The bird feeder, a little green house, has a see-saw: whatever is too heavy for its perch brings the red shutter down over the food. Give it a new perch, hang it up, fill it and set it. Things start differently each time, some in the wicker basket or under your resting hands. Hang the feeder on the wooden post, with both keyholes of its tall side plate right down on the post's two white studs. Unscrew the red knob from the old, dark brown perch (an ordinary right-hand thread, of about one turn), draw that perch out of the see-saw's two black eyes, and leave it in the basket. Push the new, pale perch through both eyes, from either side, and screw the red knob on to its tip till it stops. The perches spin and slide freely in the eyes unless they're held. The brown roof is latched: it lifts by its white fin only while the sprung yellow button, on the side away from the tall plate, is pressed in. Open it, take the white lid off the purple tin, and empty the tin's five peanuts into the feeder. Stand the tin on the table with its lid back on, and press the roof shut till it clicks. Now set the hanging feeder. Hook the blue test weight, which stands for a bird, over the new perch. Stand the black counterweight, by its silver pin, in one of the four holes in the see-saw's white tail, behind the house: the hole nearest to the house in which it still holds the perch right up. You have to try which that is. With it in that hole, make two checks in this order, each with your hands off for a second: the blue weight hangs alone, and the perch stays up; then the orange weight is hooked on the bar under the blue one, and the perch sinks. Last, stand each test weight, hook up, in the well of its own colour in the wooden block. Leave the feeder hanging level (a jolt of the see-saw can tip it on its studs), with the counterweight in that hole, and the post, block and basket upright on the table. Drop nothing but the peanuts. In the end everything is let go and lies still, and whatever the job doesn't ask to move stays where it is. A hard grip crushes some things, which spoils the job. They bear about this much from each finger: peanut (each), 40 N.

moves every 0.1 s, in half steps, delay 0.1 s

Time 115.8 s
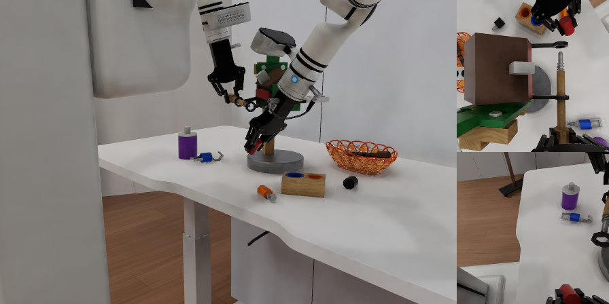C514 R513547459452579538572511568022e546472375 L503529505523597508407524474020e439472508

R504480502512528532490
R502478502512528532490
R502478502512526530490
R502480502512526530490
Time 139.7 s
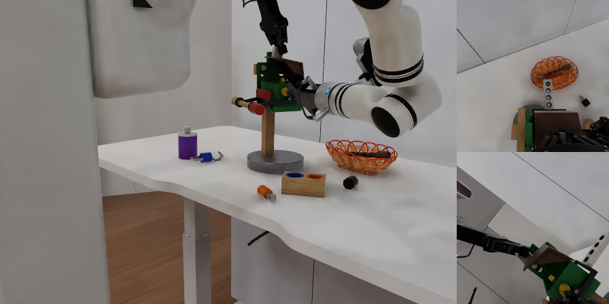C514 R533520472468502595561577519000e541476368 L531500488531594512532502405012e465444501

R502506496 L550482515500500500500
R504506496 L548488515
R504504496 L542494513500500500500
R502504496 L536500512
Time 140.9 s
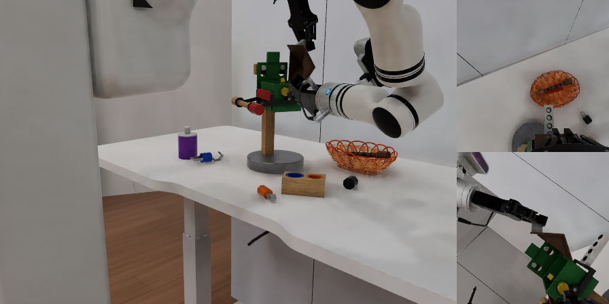C514 R534521471468503595561577519000e541476367 L547499493530595511533501405012e473435491

L510506504500500502500
L508506502
L504502500500500502514
L500502500500502500513
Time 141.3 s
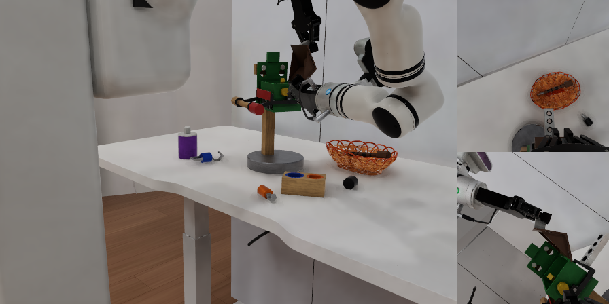C514 R534521471468503595561577519000e541476367 L548499494529595511533501406015e474434489

L500500500500502500509
L498502504
L498500506
hold
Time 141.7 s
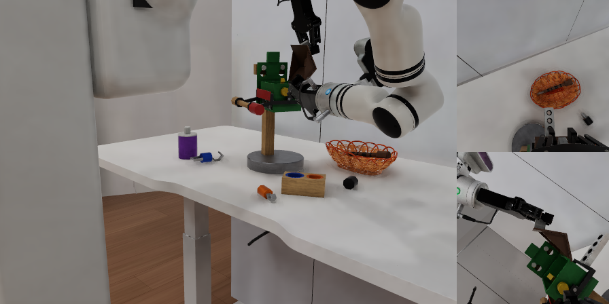C514 R534521471468503595561577519000e541476367 L548500493529595511532501405024e474434489

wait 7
L492472496
L484444492
L490450492
L490470502500508484500
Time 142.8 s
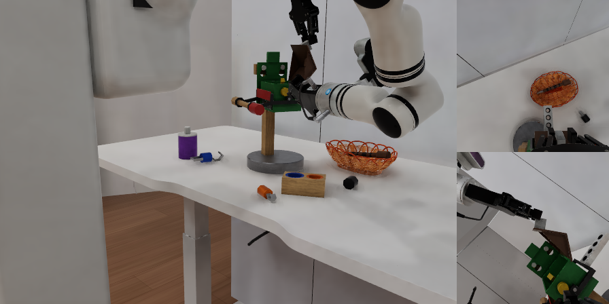C514 R534521471468503595561577519000e541476367 L546492493529595511532501405024e471433493

L486476508502514472500
L470490526502516472540
L468496526502516472540
L460504522500516476528
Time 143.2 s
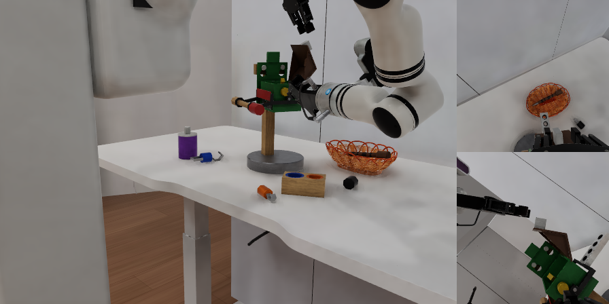C514 R534521471468503595561577519000e541476367 L543487494549587507518498402054e461442505

L454512521502516480509
L446520521504516486500
L442524521504516488500
L442526521504516488500
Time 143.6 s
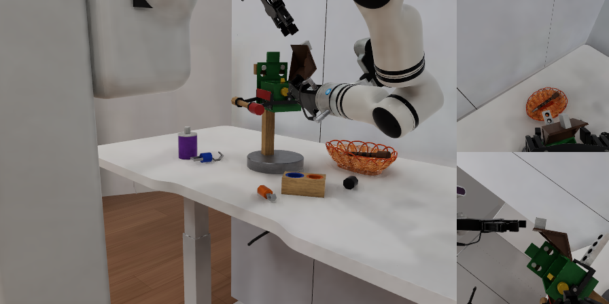C514 R534521471468503595561577519000e541476367 L533490497560580503505500400062e445453515

L440528519504516488500
L440526519502516488500
L440526519502516488500e404556497
L442528519504516490500e404554487
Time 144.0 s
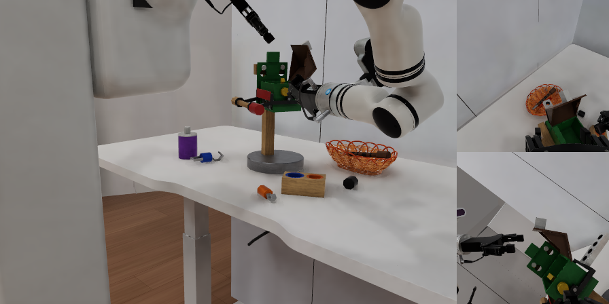C514 R534521471468503595561577519000e541476367 L522494501568573497491505401062e426463517

L442530515502516490500
L440528515502516488500
L440528517502514488500
R478480496500500496500 L448526513500512490500
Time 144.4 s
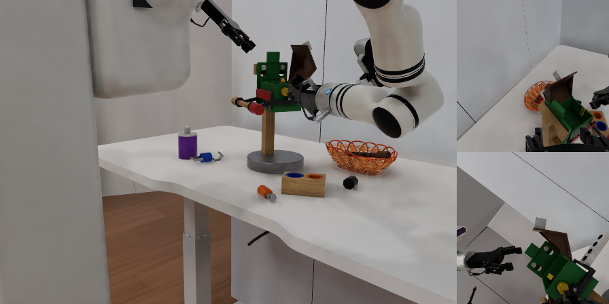C514 R534521471468503595561577519000e542475365 L511499504573568490478510403062e407471513

R456460495502500492500 L458520511500510492500
R448452493502500490500 L462518510500508494500
R470472494500500494500 L474512506
R468474494502500494536 L472512506500506496500
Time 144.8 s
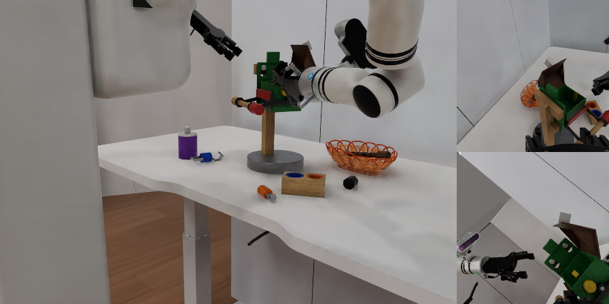C514 R524513471467503594565573520000e542471357 L504502505575565486472512405062e395474508

R456466497502500490536 L466514506502512492500
R446456497502498490526 L460520512500508492500
R456482511496498486508 L456522511498506492500
R456504525494496482500 L452526509498506492500
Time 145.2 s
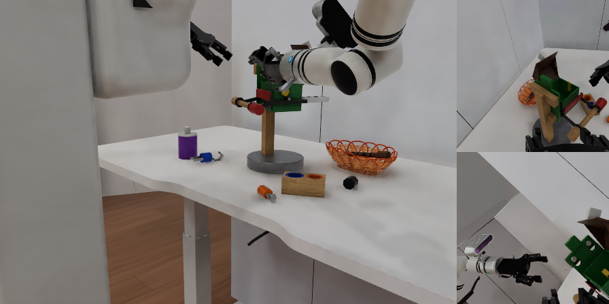C514 R514507471466506594571568521035e541469353 L496505507578560481464518408062e388475502

R456516535492494482500 L452536507494500494500
R456516539492492482500 L454542503492494498500
R458518541490492482500 L456546501490488500500
R458518541490492482500 L458548501490484500500
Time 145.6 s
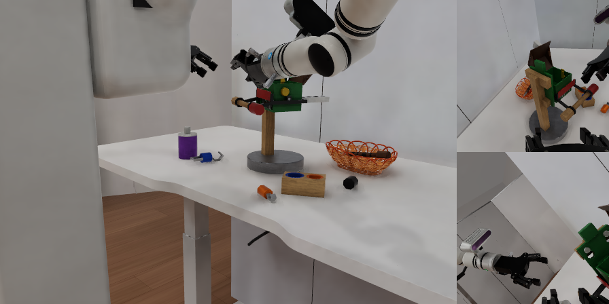C514 R506510479463517591578559520035e543470357 L487513509579558481466516407062e381478492

R456518541492490480500 L458550501490484500500
R456518541492490480500 L458550499490484502500
R456518541492492482500 L460548498490484502500
R456518539492492482500 L460546500490484500500e491516442
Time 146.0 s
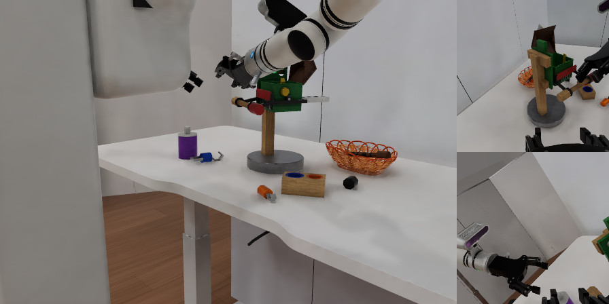C514 R498515487461528588584550521035e546470368 L479522509580558486476511404062e377481481

R456520539490490482500 L456548501490484500500e493516440
R456520541490490480500 L456548499490484500500
R457522543492492480500 L460550500490480498500
R454522541492492482500 L468548504492474494500
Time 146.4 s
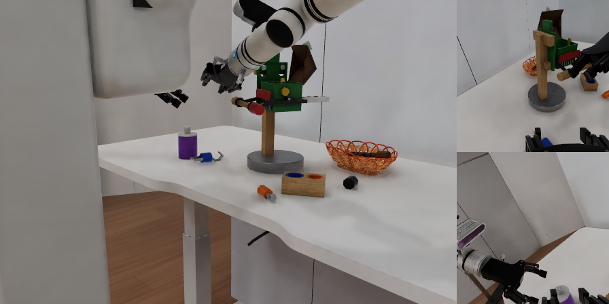C514 R490519495461540583589539523035e547470382 L470532509582557492487506401062e376483470

R456526541490492482500e499482592 L476552510494468490500
R458528541490490482500e495476598 L482556512496466488500
R461528542494488478500 L488558514496464486500
R458530541492492482500 L492556514496462486500
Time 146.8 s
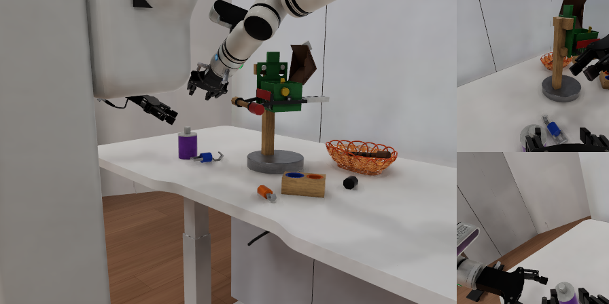C514 R482526503462550578592529526035e546468399 L466544512585551510509505400062e380487456

R464536538494492480500 L494554516496462486500
R470540538496492478500 L496554518496462486500
R482542534500494478500 L500550520496466486500e536512474
R484536528502494482500 L504542518498470488500e524508488
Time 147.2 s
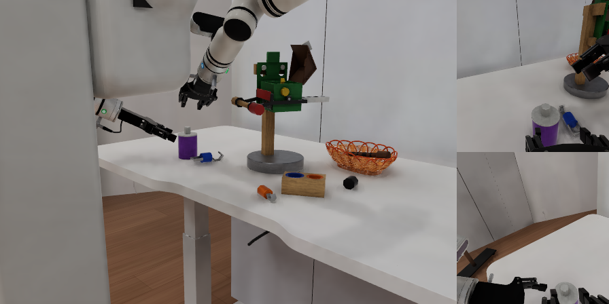C514 R477533511467558575594516530035e540466412 L465555516585544530533502406062e389490446

R492534520502494484500 L500534516498476490500
R494516512502496492500 L502518508496486494500
R494512510500498494500 L506502504498496496500
R494514512500498492500 L506496502
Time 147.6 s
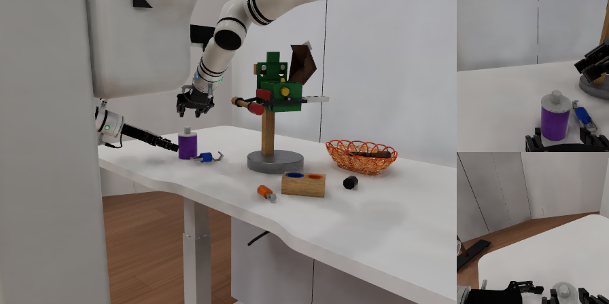C514 R476538514470560574594508532035e535468417 L465559518583541539542500409063e391491445

R494516510502496492500 Le476492510
R494514508502496494500 Le470490510
R496510506 L492502504
R494508504500498496500
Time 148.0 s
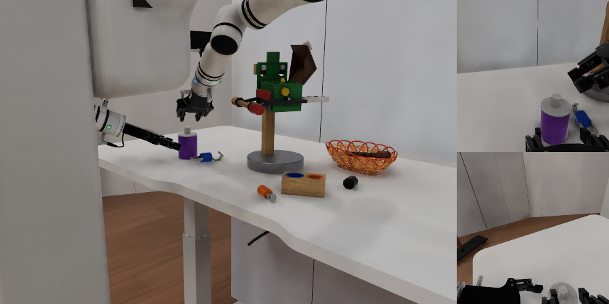C514 R476541516471561574594504533035e532468419 L464559519583541539543500410063e389491446

R496508506 L504500494
R496508506500498496500
R496508506502498494500 Le474490512
R494504502e492510498 Le476492512
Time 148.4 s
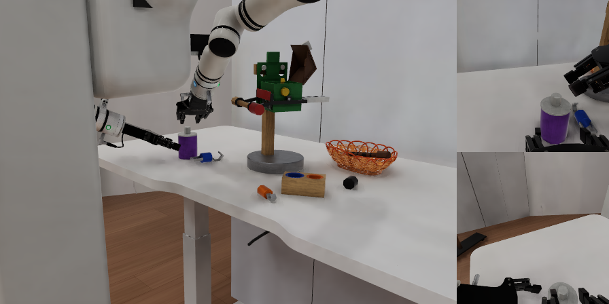C514 R476543517473561574594501534035e531468420 L465559518583540539542499409063e389490447

L494502504
hold
L506500496
L506500496
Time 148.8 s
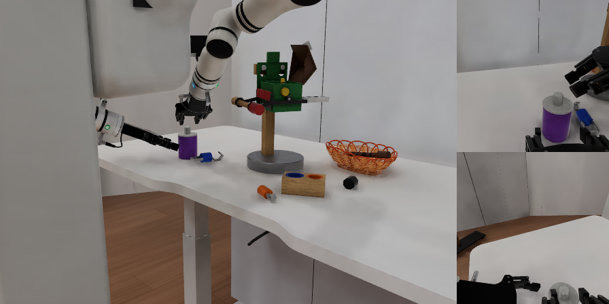C514 R476543518473561574594499535035e530469420 L465559518583541539543500410063e387490448

hold
hold
hold
hold
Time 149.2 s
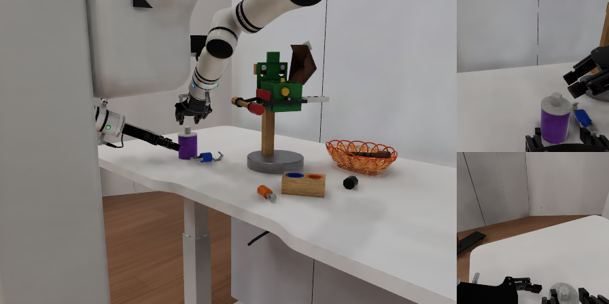C514 R475543518473561574594500535035e530470420 L465559518583540539543499409063e386489448

hold
R500510508
R498520516498500500500
R494520518
R490516516
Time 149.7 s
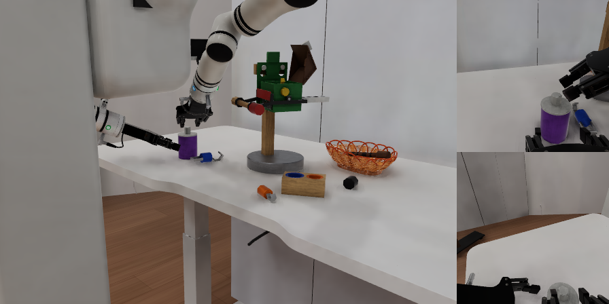C514 R476546520473562574594500534035e528470421 L465559518583540539542499409063e386489448

R492514512
R494510512
R494508510
R494506510
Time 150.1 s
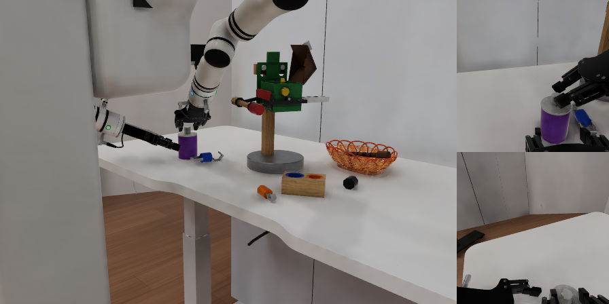C514 R474549522473562574594500534035e524471423 L465559518583540539542499409063e386489448

R496506510
R496506510
R496506508
R496502504500500500464
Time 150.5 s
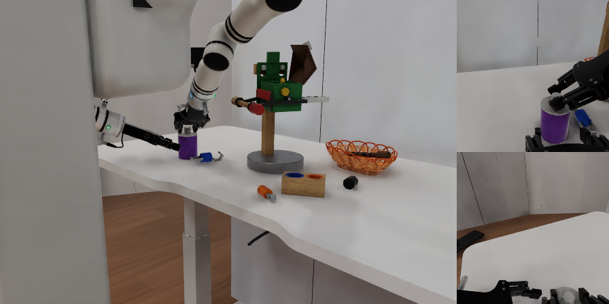C514 R474550524473562574594500534035e522471424 L465559518583540539542499409063e386489448

R498500502500500500464
R500498502500500500476
R500498500500500500485
R502500500500500500485
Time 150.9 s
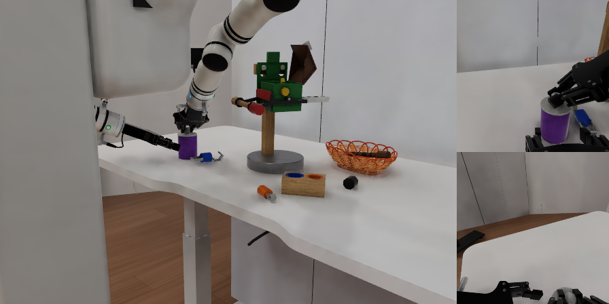C514 R473550524473562574594500534016e521471425 L465559518583540539542499409063e386489448

R502500500502500500485
hold
hold
hold
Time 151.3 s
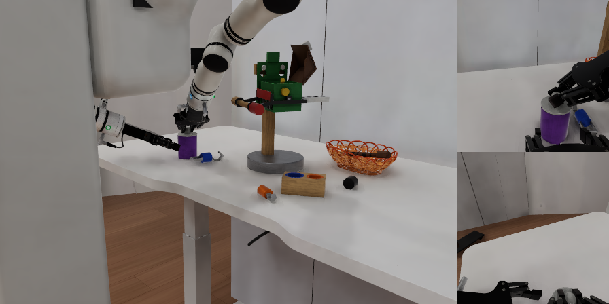C514 R473550524473562574594500534016e522472424 L465559518583540539542499409063e387490448

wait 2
R500488500 L514506508
R500478500 L528512514
R504474502 L548520521
R504478502 L560526527
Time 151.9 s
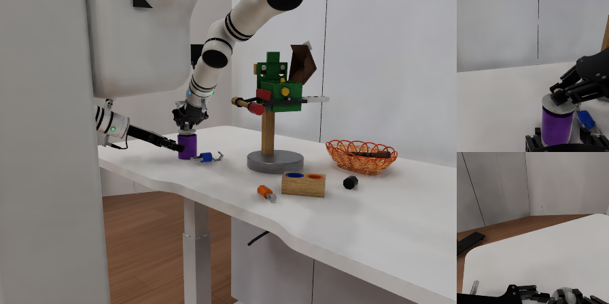C514 R473547524473561574594500534016e523470424 L469562520583541539543500410063e389491451

R504484502 L554520521
R512498472 L530506510500500498460e504504524
R521508444 L508500502500498500460e488496514
R529516430 L494502502498498500460
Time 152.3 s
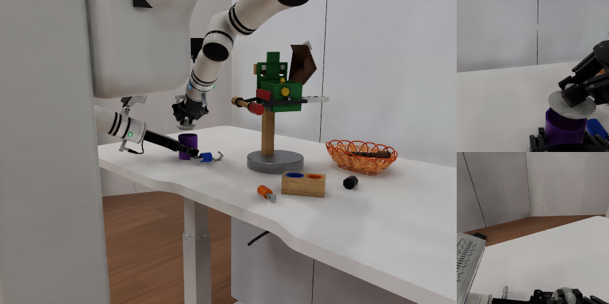C514 R474545519472561574594501535016e528470420 L477564523583540539542500409051e392494456

R531516432 L494502502500500500460
R527516430 L496502500500500500460
R527516430 L498502502500500500460
R527516430
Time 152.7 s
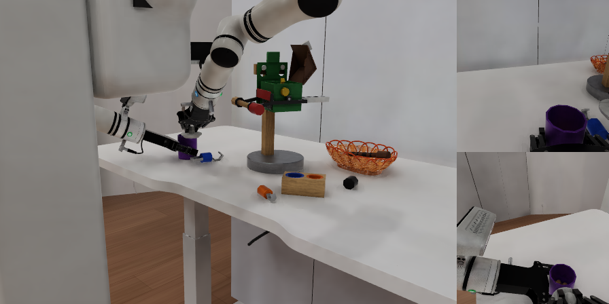C514 R478547505472561574594500535016e535475407 L476564523583540539542500409051e391493457

R529516430 Le488496508
R527516430 Le486494510
R525516430
R523514430
